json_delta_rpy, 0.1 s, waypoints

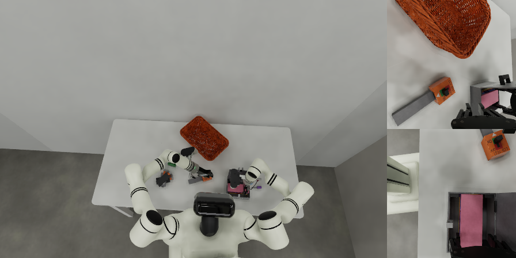R 261 -230 65, 0 0 -100, 100 -8 0, 60. L 316 -28 106, -6 -62 -78, -7 -78 63, 20. Camera -90 48 1405, 48 1 -87, 0 -100 -1

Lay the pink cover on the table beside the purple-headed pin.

{"right": {"position": {"x": -4.4, "y": 0.8, "z": -10.2}, "rotation": {"roll": 0.1, "pitch": 0.3, "yaw": -0.1}, "grip": 1.00}, "left": {"position": {"x": 0.2, "y": 0.0, "z": 0.0}, "rotation": {"roll": 0.0, "pitch": -0.3, "yaw": 0.0}, "grip": 0.33}}
